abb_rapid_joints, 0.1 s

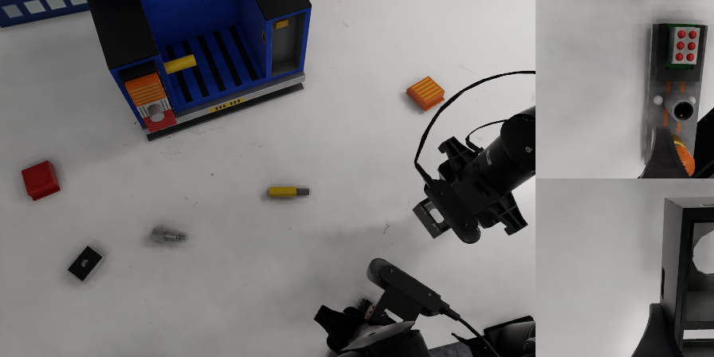R joints 11 80 -47 -1 62 -94, 217 -255 88, -1 -1 -100, 96 28 -1, 52. L joints -81 101 -72 5 58 -37, 67 -59 93, 8 -12 -99, -74 -67 2, 40. Camera 91 66 683, 36 -9 -93, -24 -97 0
T_ROB_R: MoveAbsJ [10.7,80.1,-46.9,-1.1,61.6,-94.0], vmax, fine, tool0;
T_ROB_R: g_MoveTo 51.8;
T_ROB_L: MoveAbsJ [-81.3,101.4,-72.3,5.3,58.0,-36.8], vmax, fine, tool0;
T_ROB_L: g_MoveTo 39.8;

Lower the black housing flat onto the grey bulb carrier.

T_ROB_R: g_MoveTo 39.8;
T_ROB_L: MoveAbsJ [-81.7,102.1,-72.6,5.5,58.8,-36.9], vmax, fine, tool0;
T_ROB_L: g_MoveTo 39.2;
